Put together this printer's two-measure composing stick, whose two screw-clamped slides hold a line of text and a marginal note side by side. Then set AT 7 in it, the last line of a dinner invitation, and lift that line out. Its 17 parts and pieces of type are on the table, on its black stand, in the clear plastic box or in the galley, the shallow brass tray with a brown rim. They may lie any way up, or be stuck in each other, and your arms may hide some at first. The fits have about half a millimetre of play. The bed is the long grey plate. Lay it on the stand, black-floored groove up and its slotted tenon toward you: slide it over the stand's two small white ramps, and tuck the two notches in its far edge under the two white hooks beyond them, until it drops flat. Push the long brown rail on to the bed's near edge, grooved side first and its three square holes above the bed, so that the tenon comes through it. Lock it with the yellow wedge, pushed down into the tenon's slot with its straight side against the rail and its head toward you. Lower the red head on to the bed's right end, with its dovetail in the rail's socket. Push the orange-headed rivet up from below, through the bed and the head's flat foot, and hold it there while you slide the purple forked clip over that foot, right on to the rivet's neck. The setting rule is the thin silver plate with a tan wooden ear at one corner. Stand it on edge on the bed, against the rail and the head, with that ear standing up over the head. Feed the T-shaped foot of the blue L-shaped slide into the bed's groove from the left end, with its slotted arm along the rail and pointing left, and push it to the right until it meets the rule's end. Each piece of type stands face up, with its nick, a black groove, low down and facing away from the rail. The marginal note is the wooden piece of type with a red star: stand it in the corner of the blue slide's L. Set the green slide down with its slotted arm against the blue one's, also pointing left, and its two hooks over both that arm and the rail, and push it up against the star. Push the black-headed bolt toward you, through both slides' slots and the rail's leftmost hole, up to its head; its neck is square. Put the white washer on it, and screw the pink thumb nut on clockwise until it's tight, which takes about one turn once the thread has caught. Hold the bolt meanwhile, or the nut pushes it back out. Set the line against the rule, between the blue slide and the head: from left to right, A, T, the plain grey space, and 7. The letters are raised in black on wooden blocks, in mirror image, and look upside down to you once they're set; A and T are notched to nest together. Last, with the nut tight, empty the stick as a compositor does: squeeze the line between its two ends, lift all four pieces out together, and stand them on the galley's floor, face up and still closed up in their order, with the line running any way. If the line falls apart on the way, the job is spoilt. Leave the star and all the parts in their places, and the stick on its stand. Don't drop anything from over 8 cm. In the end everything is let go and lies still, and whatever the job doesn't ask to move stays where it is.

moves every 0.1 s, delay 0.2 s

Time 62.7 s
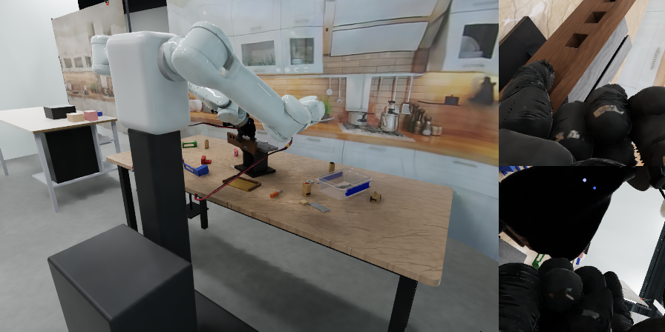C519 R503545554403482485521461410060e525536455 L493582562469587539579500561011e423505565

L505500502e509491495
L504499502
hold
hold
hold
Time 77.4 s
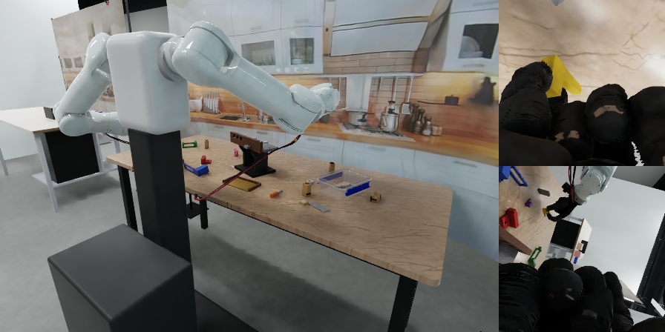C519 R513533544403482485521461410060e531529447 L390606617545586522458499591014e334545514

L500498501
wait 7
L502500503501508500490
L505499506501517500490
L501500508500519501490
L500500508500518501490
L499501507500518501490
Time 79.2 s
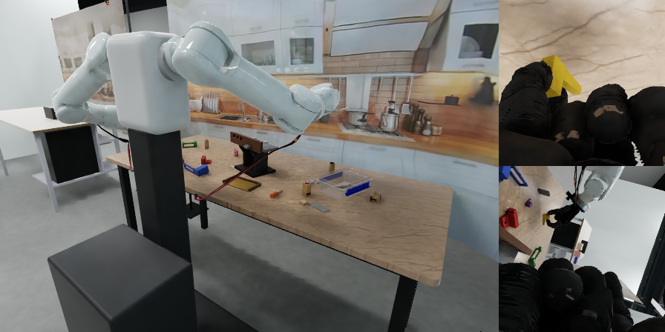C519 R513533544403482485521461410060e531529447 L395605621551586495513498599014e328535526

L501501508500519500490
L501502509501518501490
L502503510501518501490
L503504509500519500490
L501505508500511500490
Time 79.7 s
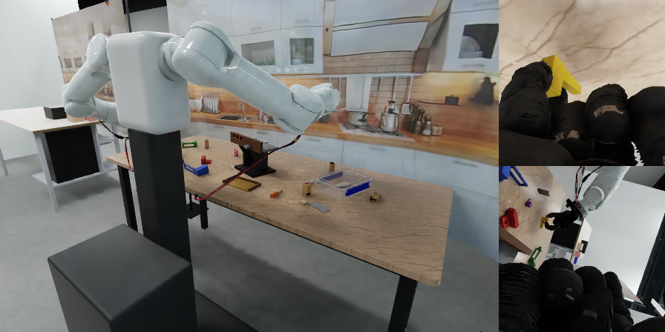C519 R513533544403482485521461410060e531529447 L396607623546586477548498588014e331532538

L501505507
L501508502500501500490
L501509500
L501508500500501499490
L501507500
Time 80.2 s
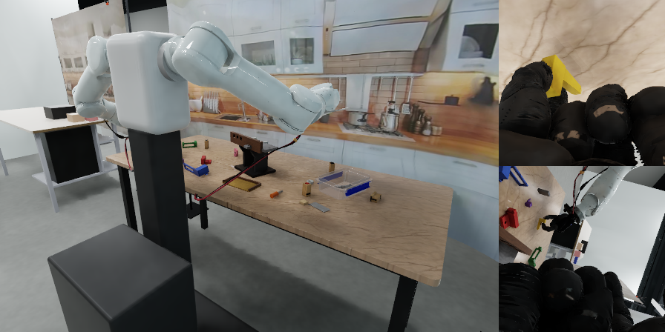C519 R513533544403482485521461410060e531529447 L396610625543586472557498582014e336534544

L500504500
hold
hold
hold
L501504499500501501491
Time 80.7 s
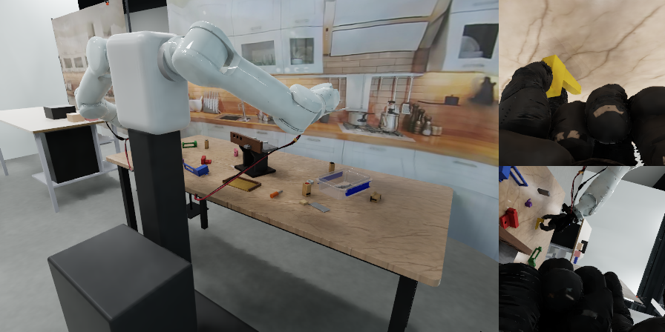C519 R513533544403482485521461410060e531529447 L397611625544586472558497582014e338535544

L501507499
L501507499
L501507499499500500491
L501506499
L501505499
L501504499
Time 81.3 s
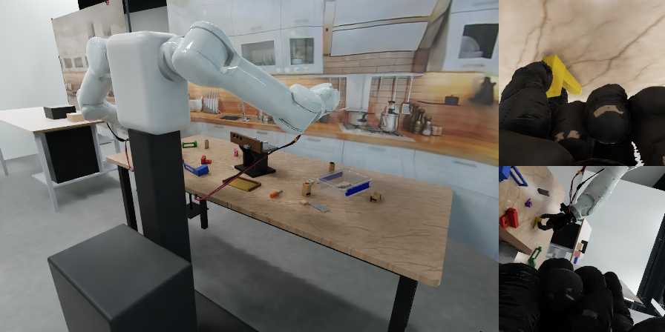C519 R513533544403482485521461410060e531529447 L397614625543586471559498581014e339536545

L500503499
L500503499e500497503
L499503499e500497503
L498503498
L498502498
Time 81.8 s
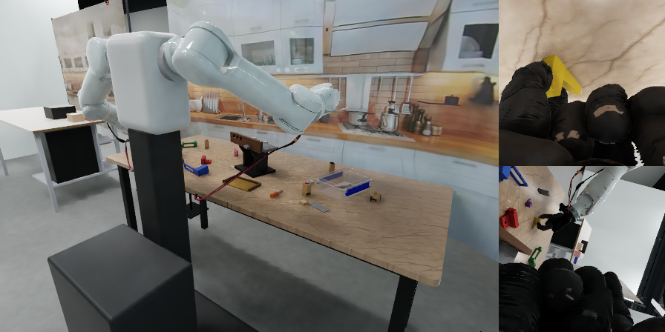C519 R513533544403482485521461410060e531529447 L398614625543586472559497581014e340536546

L498503498
L498502499
L498502499
L499502499
L499502499
L499502499
L499502499
L499502499
L499502499
L499502499
L499502499
L497503500499500501516
L496504501499500501516
L496504501499500501512
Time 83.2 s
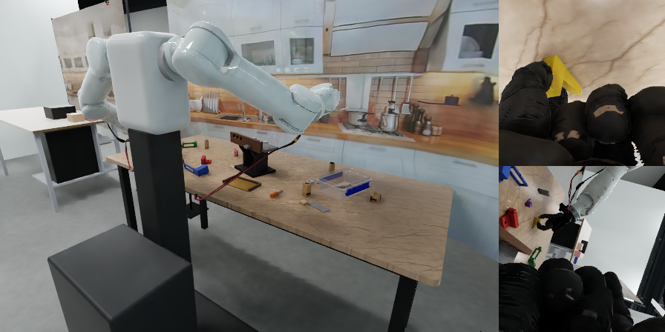C519 R513533544403482485521461410060e531529447 L397614625543585471559497581014e340536546

L502499502
L501496502
L500493502
L497485504
L495477507
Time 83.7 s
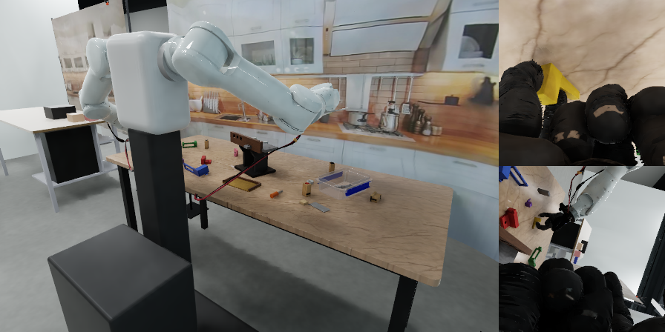C519 R513533544403482485521461410060e531529447 L395616625541586470559500581023e339534547

L493467511
L491461512
L495473509e489482504
L500489504e495490503
L503497500
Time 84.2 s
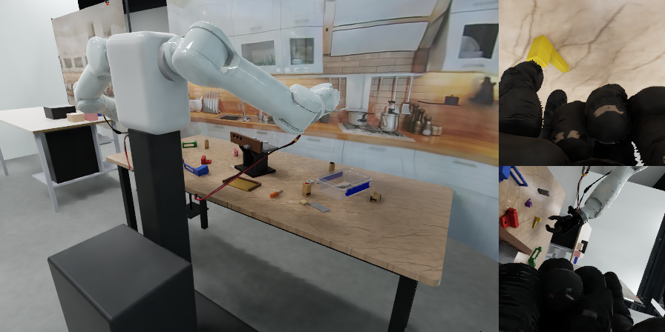C519 R513533544403482485521461410060e531529447 L391603629542586470558500581023e335529547

L504495502
L504494502
L504495502
L503496502
L502497502
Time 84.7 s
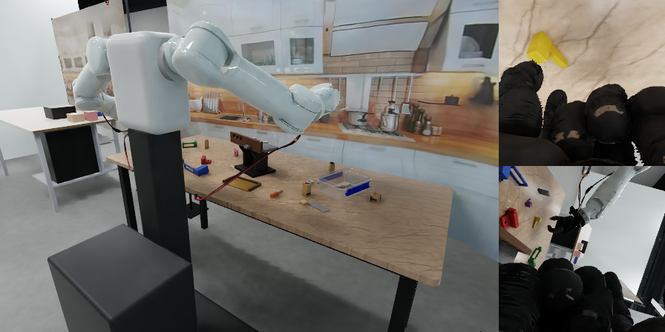C519 R513533544403482485521461410060e531529447 L391603628542586470559500581024e334527548

L501498501
hold
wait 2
L501500499500492500500
L501501498501484500500
L499504492500483502500
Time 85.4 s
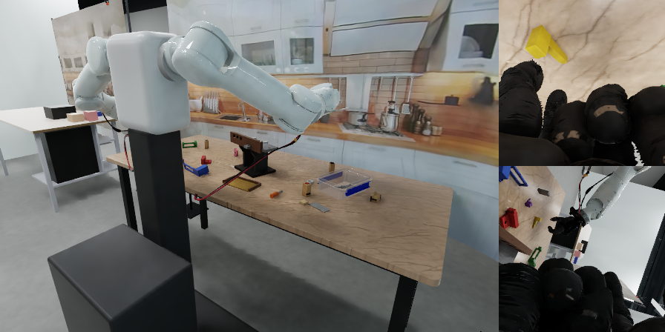C519 R513533544403482485521461410060e531529447 L392602630545585474554498584024e333527546

L499505490498483502500
L500503491499483501500
L501503492499482500500
L501503492499482500500
L502502493499482500500
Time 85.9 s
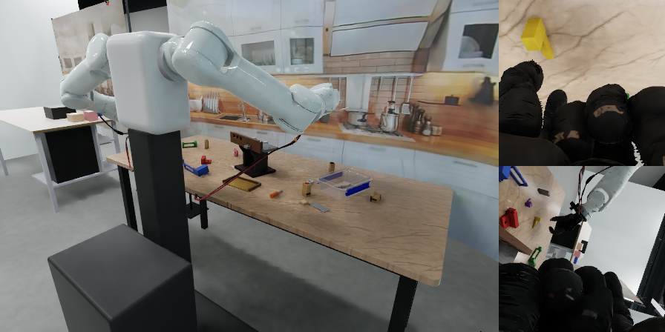C519 R513533544403482485521461410060e531529447 L392602629549587492518498598024e327526537

L503501493499482500500
L503501494500482500500
L503501495500482500500
L504501495500482499500
L505501495500482499500
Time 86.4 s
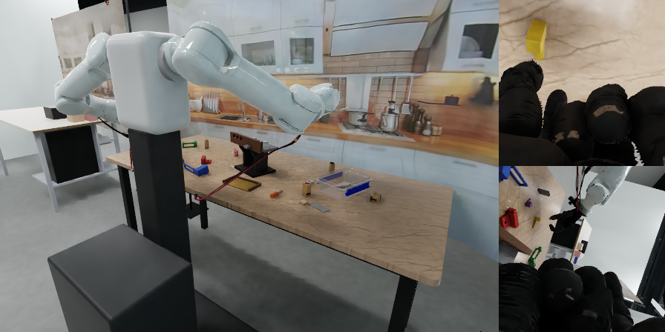C519 R513533544403482485521461410060e531529447 L391603627548587510483498598024e327531531

L505501496500482499500
L506500497500482499500
L506500497500482500500
L506500497500482500500
L507500497500482499500
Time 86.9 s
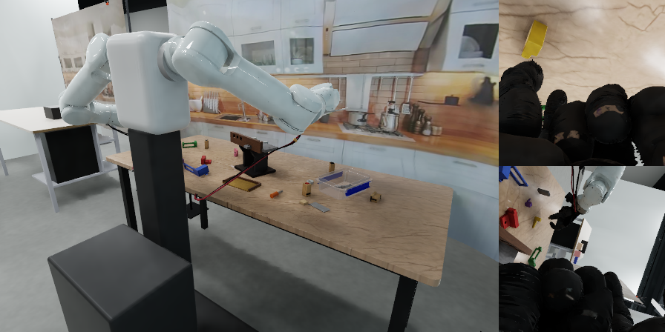C519 R513533544403482485521461410060e531529447 L391603626542588525453498588024e334541526

L507500497500482499500e548546472
L507501496500481498500
L505503494499478497500e583547460
L507505493498477496500e587535468
L509505494498486496500e555517483
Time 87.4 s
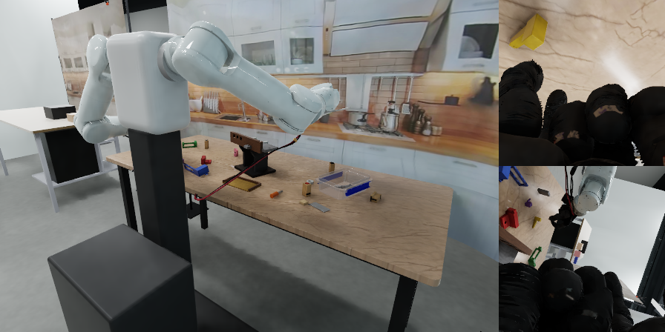C519 R513533544403482485521461410060e531529447 L390602625527588540424494565024e355557518

L509504497499496496500
hold
hold
L501501499
hold
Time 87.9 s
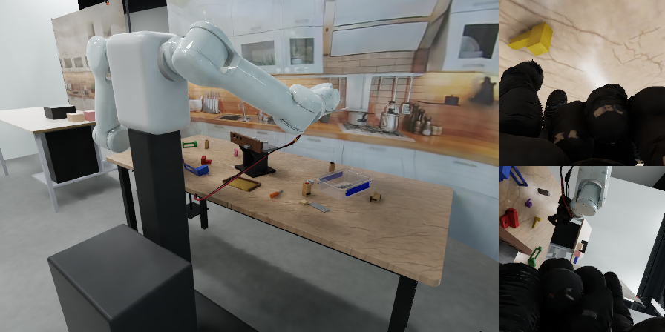C519 R513533544403482485521461410060e531529447 L392603624527587541419497559024e371563512

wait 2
L503513501
L504522503500498500500
L504523501e530504493
L504517503e532503493
L504516502499498498500
L502512502
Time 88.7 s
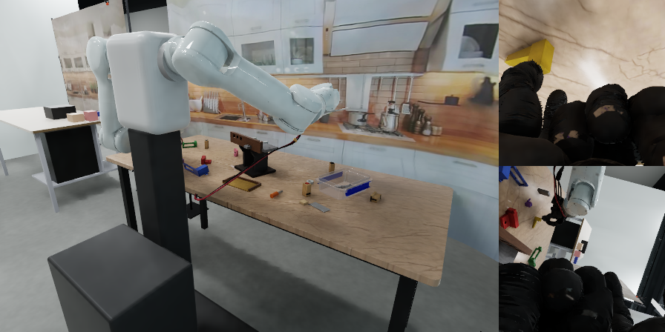C519 R513533544403482485521461410060e531529447 L394611625526587541419497558024e379564510

L502507502e521500497
L502506502e524499496
L503507502
L502507503500498499500
L501504503e516498500
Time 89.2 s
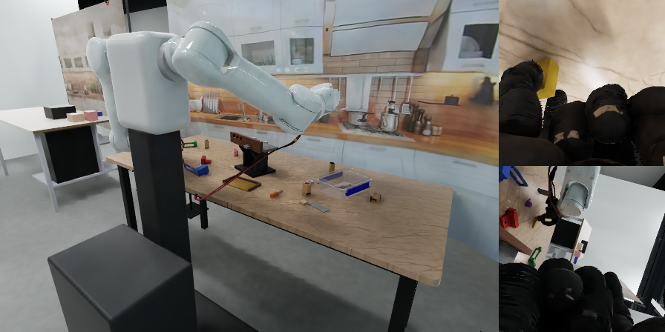C519 R513533544403482485521461410060e531529447 L395616626526587541418498557024e388564509

L502504502e518498499
L503505502
L501503501500500500491
L500501501500500500491
hold
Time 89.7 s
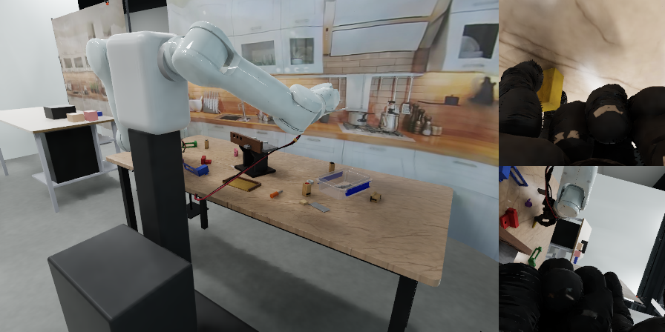C519 R513533544403482485521461410060e531529447 L396618627526587542417498556022e393563510

hold
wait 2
L499500500500500500494
L500500500500500500494
hold
hold
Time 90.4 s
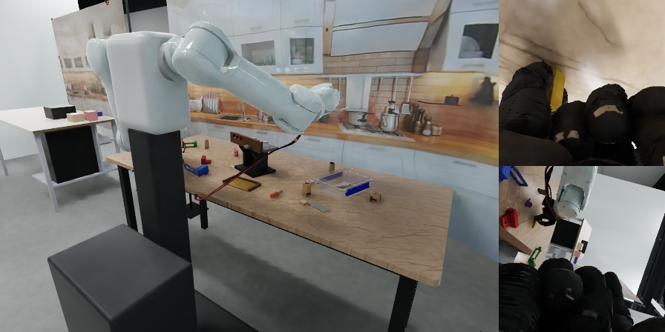C519 R513533544403482485521461410060e531529447 L396618627527587542417498556012e393563510

hold
hold
L499500500500500500492
L499500500500500500492
L499500500500500500493
L500500500500500500493
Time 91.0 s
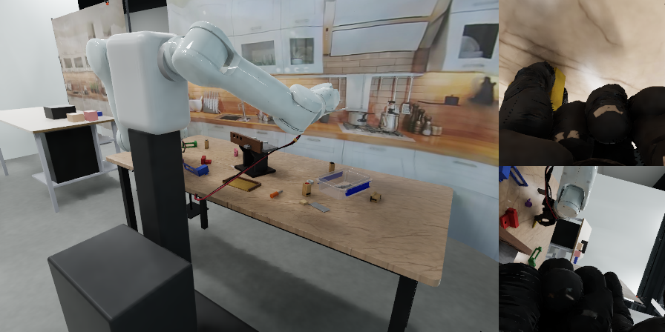C519 R513533544403482485521461410060e531529447 L396618627526587542417498556011e393563510

L500500500500500500493
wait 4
L500489498
L499479496
L501472497
L501472497e508499492
L502483499e510499494
L504495500
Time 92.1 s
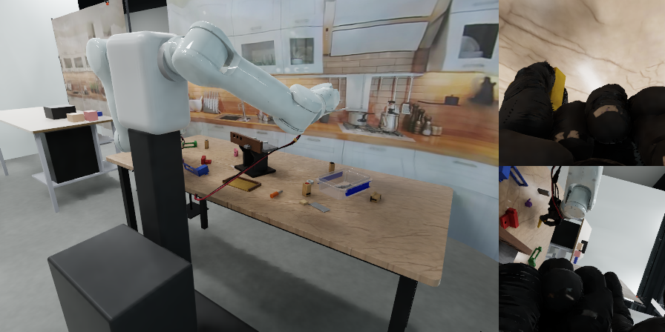C519 R513533544403482485521461410060e531529447 L395608625526587541417497556011e393563508

L503499500
L502498501
L502499501
L502498501
hold
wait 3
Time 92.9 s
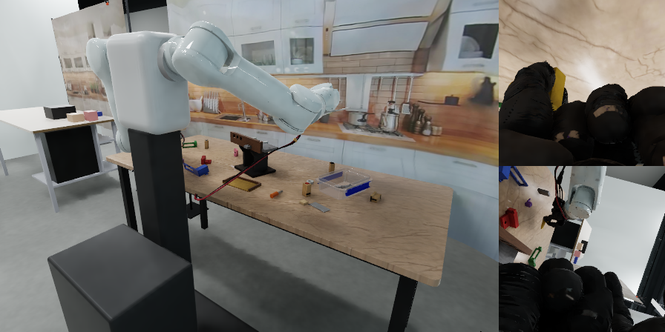C519 R513533544403482485521461410060e531529447 L396606625527586543418497558011e393563504

L512495492504507501494
L523490484507514502494
L526492477507517502494
L523491478507517503494
L521492480507517503494e471498475
L520493481507518502494e468497480
L517493482508518504494
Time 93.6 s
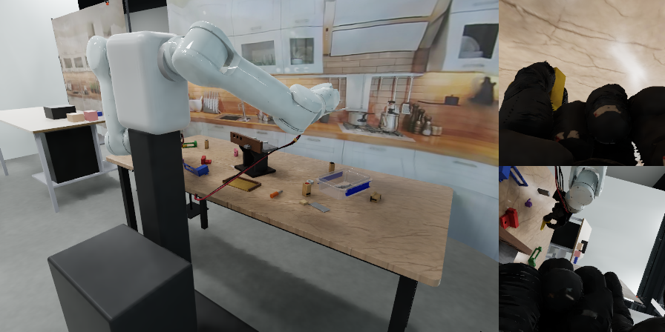C519 R513533544403482485521461410060e531529447 L410600617538581545440485578011e386562493

L517493483508517503494
L518494483507517503494
L516494484507517503494
L516494485507517503494
L515494485508517503494
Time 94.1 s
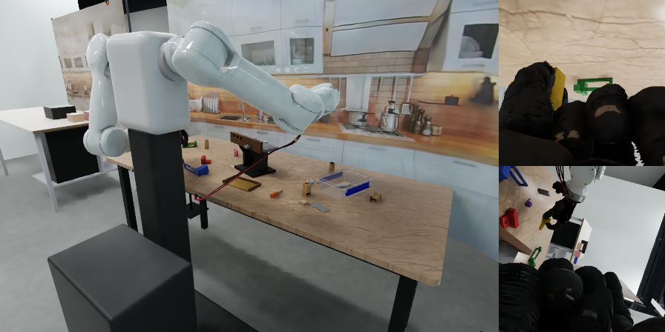C519 R513533544403482485521461410060e531529447 L420596609548577543468470590011e373560486

L516494485508518503494
L515495486507518503494
L515494487507517503494
L514493487508517503494
L515493487508517503494
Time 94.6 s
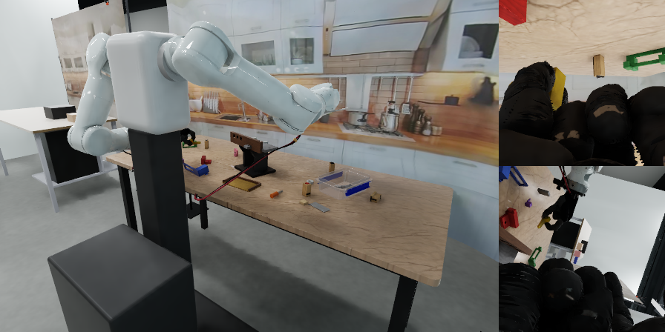C519 R513533544403482485521461410060e531529447 L428592603557573537496457590011e362558486

L514495487508517503494
L515496487508518503494e476494517
L514496488507518503494e477495519
L514495488507517503494
L514495489508517503494
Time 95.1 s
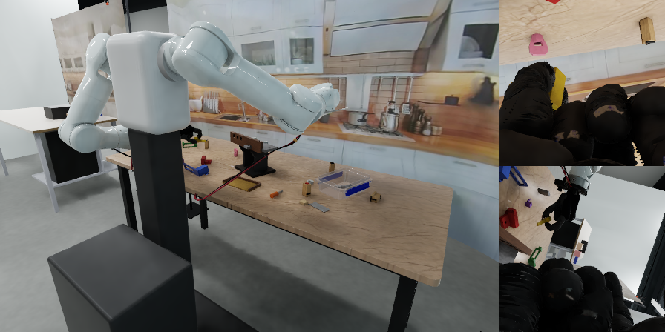C519 R513533544403482485521461410060e531529447 L437588596565571528527444579011e352555492

L515495489511515504494
L514495490513512506494
L515495488514512506494
L516493488514511506494
L515494489514510506494
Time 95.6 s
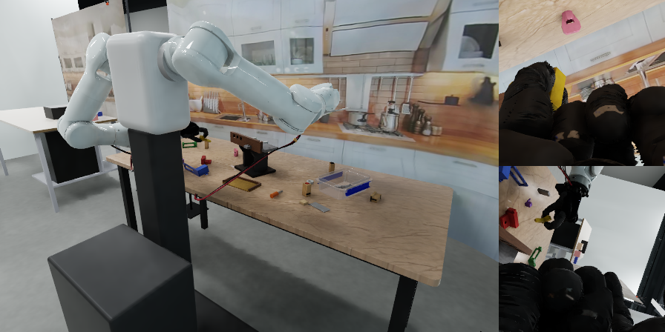C519 R513533544403482485521461410060e531529447 L445584589565571527552432553011e345553501

L516492488515511505494
L516492488515511505494
L516493489515511506494
L516492489515511506494
L516491489515511505494
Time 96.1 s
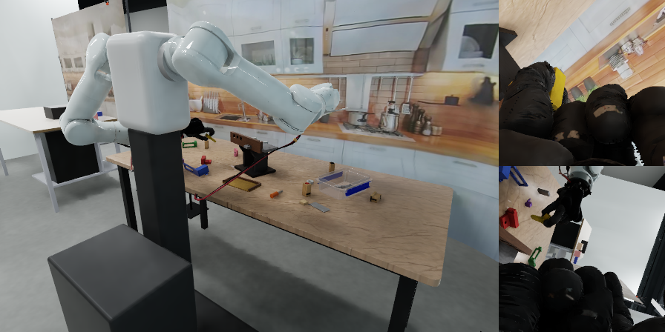C519 R513533544403482485521461410060e531529447 L453581584564570533566429525011e343552507

L517491488515511505494
L517491488515510506494
L517491488515511505494
L517491488515511505494
L517491488515511506494
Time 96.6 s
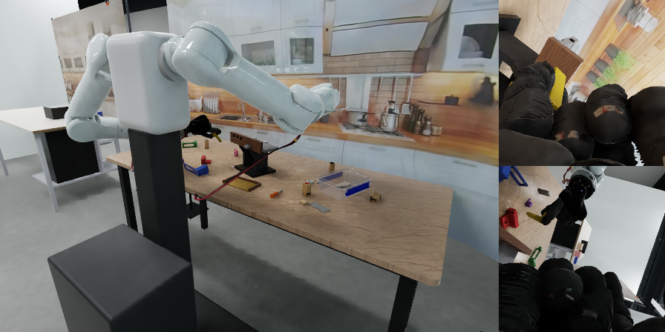C519 R513533544403482485521461410060e531529447 L462577577563566540575435488011e342551517

L518490487515511505494
L518490487515511505494
L518490487515511506494e503495524
L519490487515511506494
L519490486515511505494
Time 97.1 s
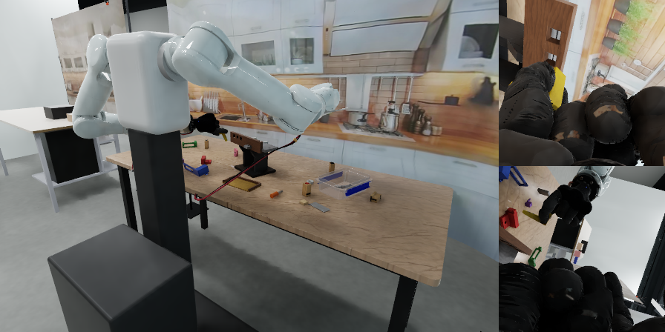C519 R513533544403482485521461410060e531529447 L470573571564562545576449460011e344550526

L520489485515511505494
L520489485515511505494
L521487485515511505494
L522488484515511505494
L525487483515512505494
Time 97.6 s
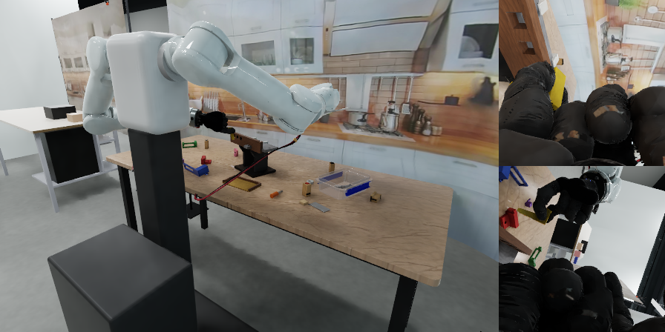C519 R513533544403482485521461410060e531529447 L480569563567557548571472435011e349549536

L525489483514511505494
L517491490509506502494
L515497491507505502494
L515504491507506503494e515495516
L516503492506505502494e514494517
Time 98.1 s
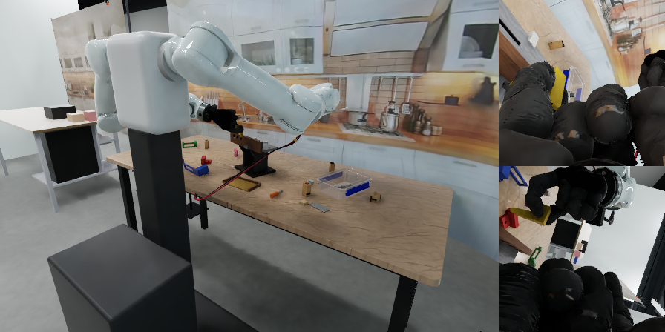C519 R513533544403482485521461410060e531529447 L490566557570551550561493421011e358549545

L512503496506504502494
L507506498503502501494
L503508500
L501509501e500495507
L501509501e500493509
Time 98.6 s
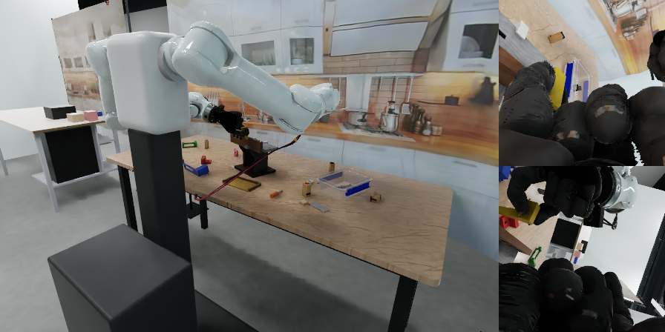C519 R513533544403482485521461410060e531529447 L495568554572549549556500417011e363547550

L501509503
L501508502
L500506501
L500503500
Le500497504
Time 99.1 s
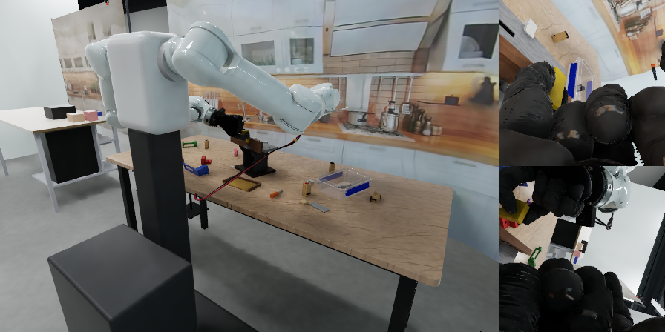C519 R513533544403482485521461410060e531529447 L496571555572550549556500417011e363546551

Le500497504
hold
hold
hold
L501501501500499500494
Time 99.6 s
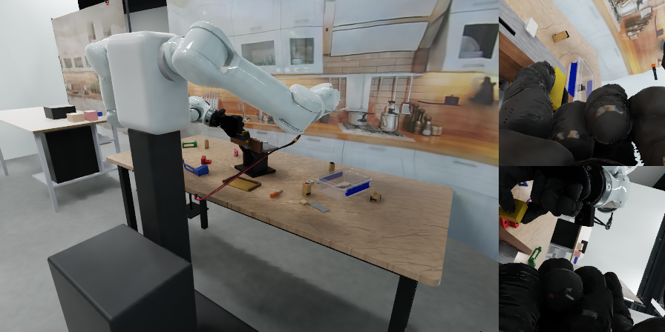C519 R513533544403482485521461410060e531529447 L496572555572550549556500417011e363546552

L502503502501498501494
L503503501501497501494
L503503500
L503503500501498501494e503497504
L503504501501497501494e503496506
L502502500
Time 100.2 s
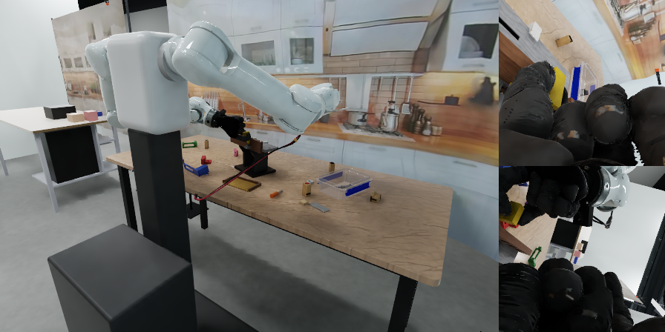C519 R513533544403482485521461410060e531529447 L497573556569550553560502420011e364546552

L500501500
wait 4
L500501500
L500503500
L500504500
L500503499
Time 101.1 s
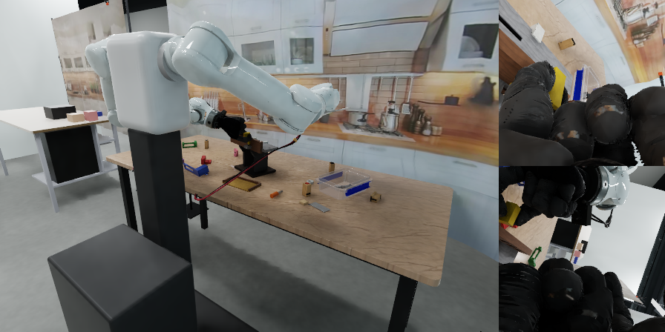C519 R513533544403482485521461410060e531529447 L497574556568550554561503421011e365545553

L500503499
L500503499e500496505
L500503499e500495505
L500503500
hold
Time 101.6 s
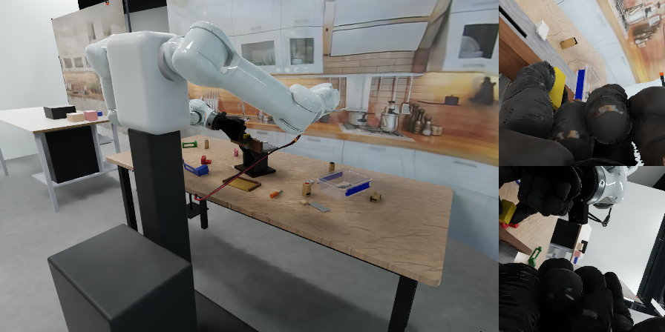C519 R513533544403482485521461410060e531529447 L497576556568550554561503421011e365545553

hold
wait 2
L501502500
L501505500
L500506500
L500506499501499500494
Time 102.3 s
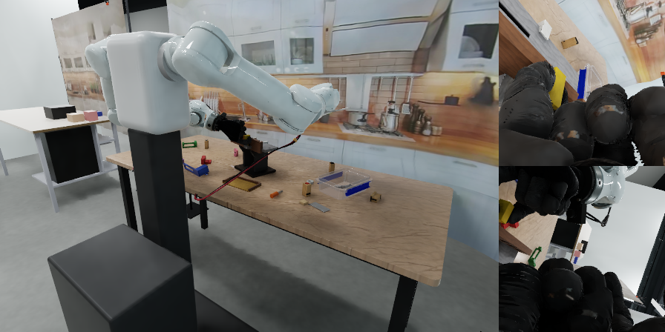C519 R513533544403482485521461410060e531529447 L497577556568550554561503421011e365544554

L500506499
L500507499e502497503
L501507500e502497504
L500506500
L500503500
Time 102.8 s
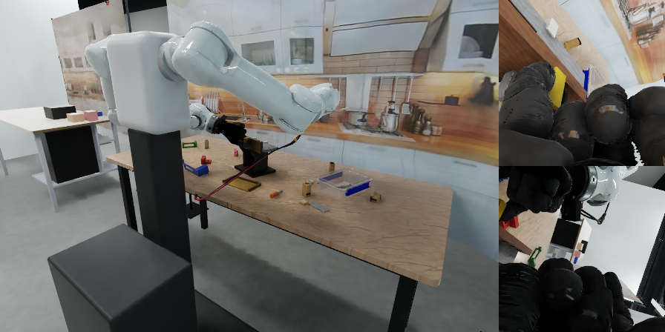C519 R513533544403482485521461410060e531529447 L498580556567549555562503421011e365544554

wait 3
L500501500
L500503500
L500503500500500501494
L500503500
L500503500
